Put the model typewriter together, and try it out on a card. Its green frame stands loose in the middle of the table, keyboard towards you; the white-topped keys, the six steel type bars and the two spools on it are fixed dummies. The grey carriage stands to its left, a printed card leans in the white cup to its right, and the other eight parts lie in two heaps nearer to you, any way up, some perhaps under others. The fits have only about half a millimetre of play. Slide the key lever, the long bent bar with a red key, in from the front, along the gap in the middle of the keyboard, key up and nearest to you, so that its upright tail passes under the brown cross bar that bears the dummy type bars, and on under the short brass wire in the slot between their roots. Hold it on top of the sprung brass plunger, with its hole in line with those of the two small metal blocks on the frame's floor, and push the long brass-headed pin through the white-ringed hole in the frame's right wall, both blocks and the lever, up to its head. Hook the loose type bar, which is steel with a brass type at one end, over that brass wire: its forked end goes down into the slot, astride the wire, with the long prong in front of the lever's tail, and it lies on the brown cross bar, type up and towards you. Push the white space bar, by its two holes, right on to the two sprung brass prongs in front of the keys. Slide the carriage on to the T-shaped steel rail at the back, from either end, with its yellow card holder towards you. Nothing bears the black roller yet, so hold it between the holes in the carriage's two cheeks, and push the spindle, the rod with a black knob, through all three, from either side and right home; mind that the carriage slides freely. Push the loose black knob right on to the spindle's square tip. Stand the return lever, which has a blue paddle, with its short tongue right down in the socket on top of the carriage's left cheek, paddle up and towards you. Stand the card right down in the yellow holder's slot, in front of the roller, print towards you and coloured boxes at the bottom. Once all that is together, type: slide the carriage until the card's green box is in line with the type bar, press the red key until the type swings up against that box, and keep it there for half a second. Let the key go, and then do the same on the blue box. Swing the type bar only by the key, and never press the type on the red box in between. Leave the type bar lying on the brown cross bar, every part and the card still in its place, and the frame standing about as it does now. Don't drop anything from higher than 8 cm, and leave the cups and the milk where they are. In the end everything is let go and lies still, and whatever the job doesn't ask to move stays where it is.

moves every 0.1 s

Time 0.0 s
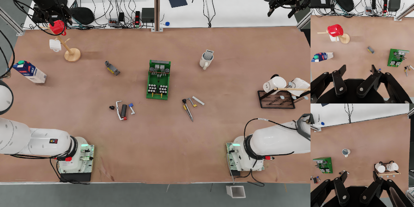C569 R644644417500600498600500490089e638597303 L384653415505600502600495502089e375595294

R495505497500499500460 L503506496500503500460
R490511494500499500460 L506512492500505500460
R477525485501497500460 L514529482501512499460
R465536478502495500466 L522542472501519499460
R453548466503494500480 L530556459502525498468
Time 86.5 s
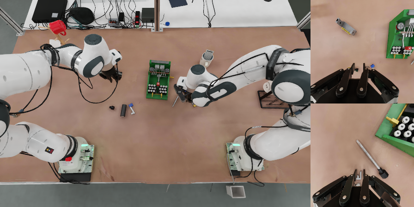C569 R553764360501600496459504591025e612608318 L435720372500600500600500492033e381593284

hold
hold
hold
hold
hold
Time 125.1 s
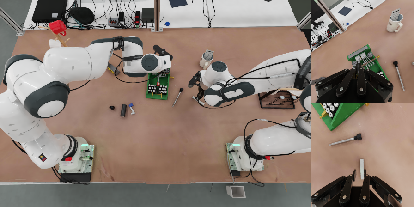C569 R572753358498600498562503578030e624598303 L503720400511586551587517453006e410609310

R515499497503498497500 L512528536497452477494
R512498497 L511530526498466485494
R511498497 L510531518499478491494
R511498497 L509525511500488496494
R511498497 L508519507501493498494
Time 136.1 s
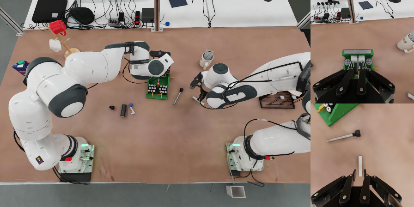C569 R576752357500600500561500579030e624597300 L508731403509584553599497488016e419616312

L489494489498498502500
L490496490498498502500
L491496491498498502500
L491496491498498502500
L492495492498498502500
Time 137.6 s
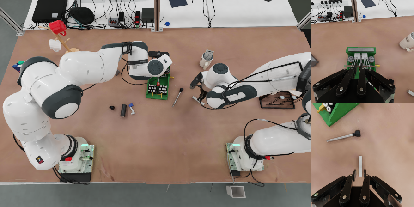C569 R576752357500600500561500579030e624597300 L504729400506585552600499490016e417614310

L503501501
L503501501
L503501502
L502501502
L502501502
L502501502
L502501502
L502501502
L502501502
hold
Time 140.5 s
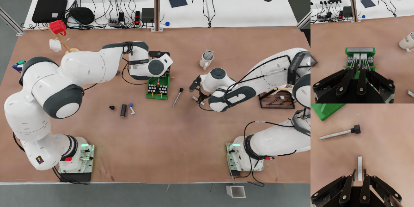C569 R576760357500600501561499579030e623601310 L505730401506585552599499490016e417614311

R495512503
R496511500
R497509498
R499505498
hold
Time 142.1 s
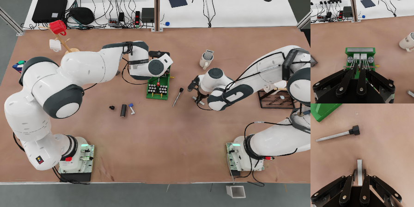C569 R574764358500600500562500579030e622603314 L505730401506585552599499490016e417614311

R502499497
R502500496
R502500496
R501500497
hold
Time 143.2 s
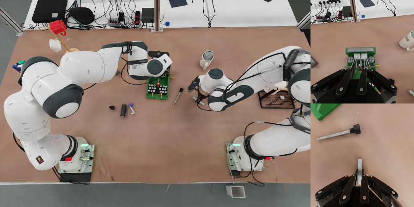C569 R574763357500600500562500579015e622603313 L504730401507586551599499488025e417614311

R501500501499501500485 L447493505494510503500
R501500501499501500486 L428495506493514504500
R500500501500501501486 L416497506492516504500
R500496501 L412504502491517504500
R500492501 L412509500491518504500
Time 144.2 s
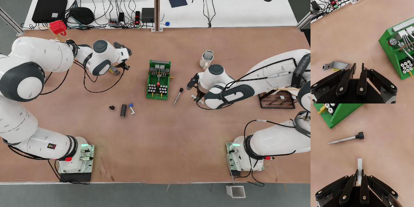C569 R570754357500600499560501580015e623599305 L443739409514595527585503447025e387604316

R436469502501484499490 L431527502494517501500
R419479503500482500490 L449525502495514500500
R408489504499480500490 L465524502496511499500
R402499505499479500490 L487517502497507498500
R398509506497480500490 L502511502498504498500
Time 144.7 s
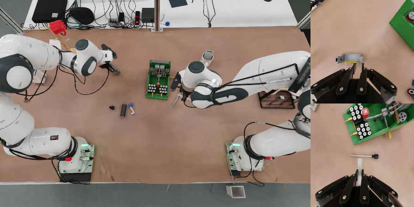C569 R543742355502600503539497592015e617600304 L421746409515597520576502434025e377605319

R398519507496481501490 L511506502499502498500
R399525509496482500490 L513502503
R407535513497483500490 L512501504
R414543514498485499490 L510501504
R432550516499488499490 L508502505
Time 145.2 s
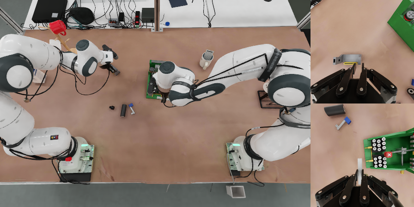C569 R511744353501600500518500598015e605612319 L423747409516597519574501433025e376606320

R448554518499490498490 L506502505
R468550519500493498490 L503502504
R482543519500495499490 L501502502
R491532517501497499490
R495524515502497499490
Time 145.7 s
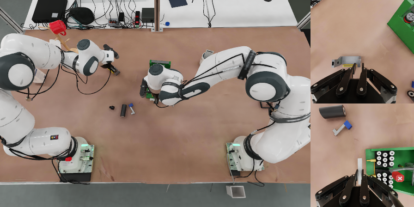C569 R501754355501600497513503599015e596623326 L424748410517597519574500433025e376607322

R496519512502497499490 L498499499
R496517510502497499490 L499498499
R496518510502497499490 L499498499
R497518509502497499490 L499498498
R497517508502497499490 L499498498
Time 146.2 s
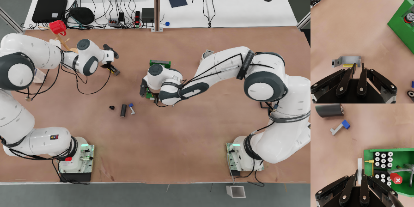C569 R501755357502600499512501599015e596624327 L424748410517597519575500433025e376607322

R496514505 L499499498
R496508503 L499499499
R497502502 L499499499
R498498501 L499499499
R500496501 L499499499
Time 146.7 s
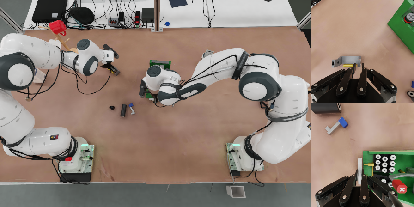C569 R500760358502600499510500599015e593628328 L424748410517597519575500433025e376607322

R501496500 L499499499
R502497499 L499499499
R502497499 L499499499
R502497499 L499499499
R503497499 L499499498
R503497498 L499499498
R503498498 L499499498
R503498498 L499499499
R503499498 L499499499
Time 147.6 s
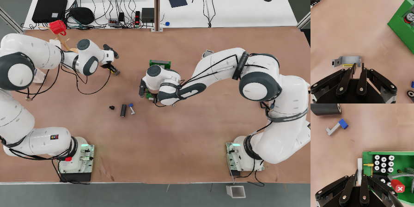C569 R499759359502600500510500599015e593627328 L424748410517597519575500434025e376607322

R503499498 L499499499
R503500498
R502500499
hold
hold
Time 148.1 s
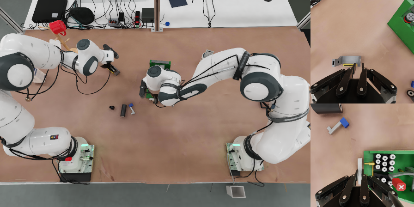C569 R500759358502600500509500600015e594627327 L424747410517597519575500433025e376607321

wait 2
R500500502
R501499502
R501499503499501501490
R502498504
R502498504
R501499502
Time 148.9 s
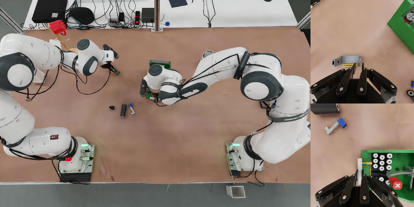C569 R501759359502600500511500599015e594627328 L424747410517597519575500433025e376607321

R500499501
hold
hold
hold
hold
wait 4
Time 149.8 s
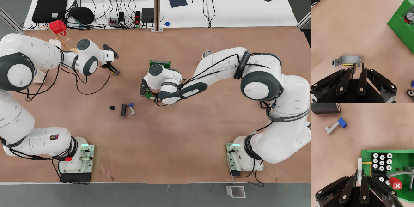C569 R501759359501600500510500599015e595627328 L424747410517597519575500433025e376607321

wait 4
R500499501
hold
R500499503
R501499504
R501499506
R501500508
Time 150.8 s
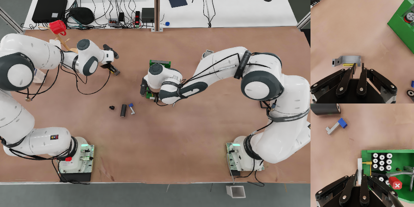C569 R501758359501600499510501599015e595626328 L424747410517597519575500433025e376607321

R501500509
R501500511
R502501511
R500500500
R500500500500500500490
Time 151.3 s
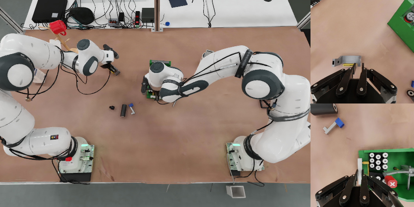C569 R502758362501600499511501599015e596626329 L424747410517597519575500433025e376607321

R499500498
R499500498
R499500499
hold
R499500500500499500490
R499501502
R499501503500498500490
R499501504500497500490
R499501505
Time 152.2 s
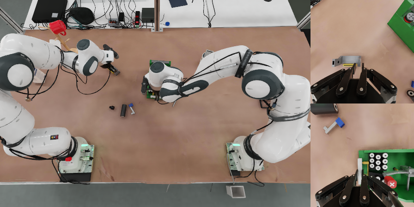C569 R502758362500600499509501600015e596626329 L424747410517597519575500433025e376607321

R499501506
R499501505
R499501505
R499501504
R498501504
R498501504
R498501504
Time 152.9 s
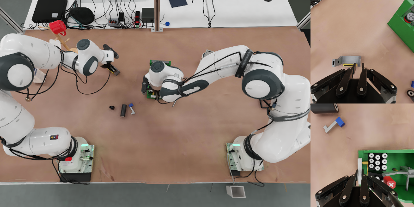C569 R502758363500600499508501600015e596626329 L424747410517597519575500433025e376607321

R498501503
R498501502
R498501501
R498501501
R498501500
hold
R498501499500500500514
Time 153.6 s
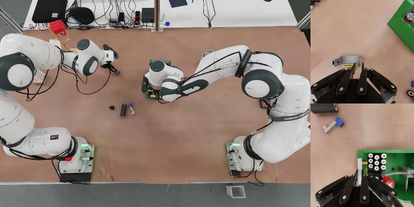C569 R502758363501600499508501600015e596627329 L424747410517597519575500433025e376607321

R499500498500500500509
R499497498500500500509
R500494497
R502487493
R503479493
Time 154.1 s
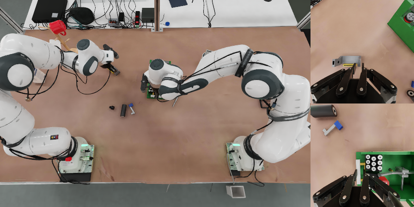C569 R501756365500600499509501600024e596627329 L424747410517597519575500433025e376607321

R504473490
R506470487
R507476486
R509484486
R509493486
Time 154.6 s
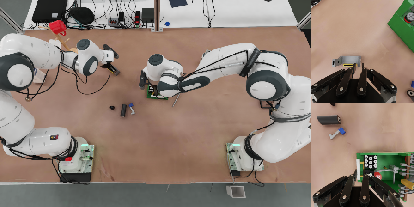C569 R500747367500600500509500600024e597623327 L424747410517597519575500433025e376607321

R510499486
R509501486
R509501486
R509501485
R509501487
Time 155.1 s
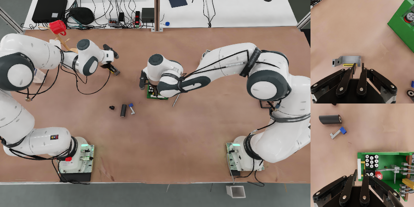C569 R500747365500600499509501600024e598623327 L424747410517597519575500433025e376607321

R508500490
R506498495
R503497498
R500498500
R498499501
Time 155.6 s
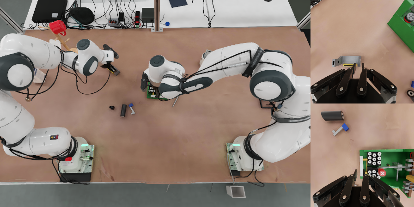C569 R503746363501600499508501600024e599621326 L424747410517597519575500433025e376607321

R497501501
R497502502
R497502501
R497502501
R498502501
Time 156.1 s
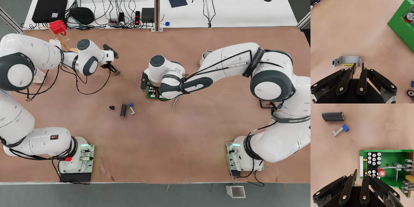C569 R502746363501600499508501600024e599621326 L424747410517597519575500433025e376607321

R498502501
R499503501
R499503501
R499503501
R499503501
R499502501
R499502500
R498502500
R498501500
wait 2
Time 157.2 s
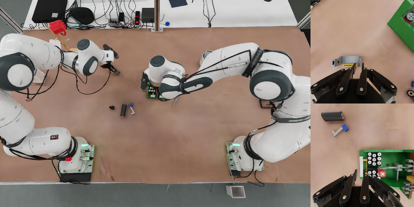C569 R502747363501600499508501600024e599621326 L424747410517597519575500433025e376607321

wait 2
L501503501
L502507502
L504515504
L506522506
L508527508
L508529510500501499500
L507525509
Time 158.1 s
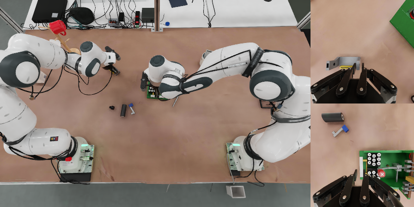C569 R502746363500600499508501600024e599621326 L426754411517597518575499434025e378610326

L505520509
L503513507
L502508506
L502504504
L502502503
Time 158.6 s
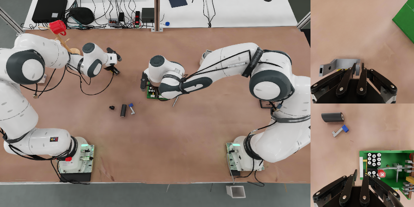C569 R502747363500600499508501600024e599621326 L427758412518597518575498434025e378613330

L501501502
L501501502
L500501502
L500501502
L500501502
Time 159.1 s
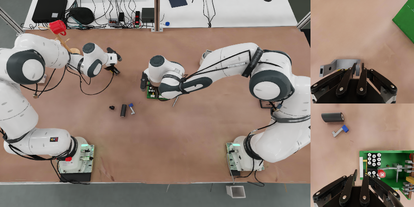C569 R502747363500600499508501600024e599621326 L427758413518597518575499433025e378614330

hold
hold
hold
hold
hold
hold
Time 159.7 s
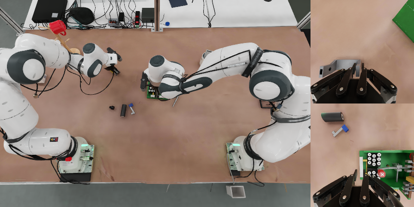C569 R502747363501600499508501600024e599621326 L427758413518597519574499433025e378614330

R508497501 L500500500500500500475
R515494503 L500500499500500500475
R534487506 L500500499500500500477
R553479509 L500500499500500500489
R576469511 L500500499500500500489
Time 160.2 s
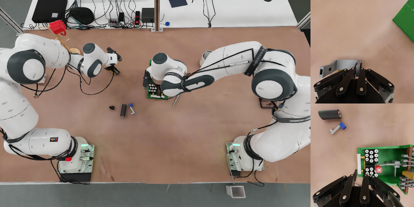C569 R506746365501600498510502600024e600620326 L427758413518597519574499433012e378614330

R591461510 L500500499500500500489
R598457508503498501500 L500495499
R601458506504498501500 L500491499
R602460505505499501500 L502480500
R602462505505499500500 L504470500500499500490
